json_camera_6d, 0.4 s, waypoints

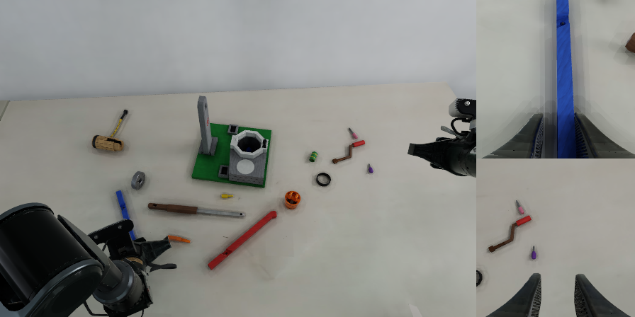R 387 -14 607, 11 -13 99, 98 15 -9, 28. L -241 197 715, -30 -10 95, 91 -33 25, 25. Camera 714, 0 -56 -83
{"right": {"position": [0.387, -0.014, 0.607], "rotation": [0.138, -0.980, -0.141, 0.985, 0.151, -0.087], "gripper": 0.028}, "left": {"position": [-0.241, 0.197, 0.715], "rotation": [-0.292, -0.937, -0.194, 0.908, -0.335, 0.253], "gripper": 0.025}}

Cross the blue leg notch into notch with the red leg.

{"right": {"position": [0.387, -0.014, 0.607], "rotation": [0.138, -0.980, -0.140, 0.985, 0.150, -0.085], "gripper": 0.028}, "left": {"position": [-0.238, 0.189, 0.717], "rotation": [-0.296, -0.930, -0.216, 0.908, -0.345, 0.239], "gripper": 0.024}}
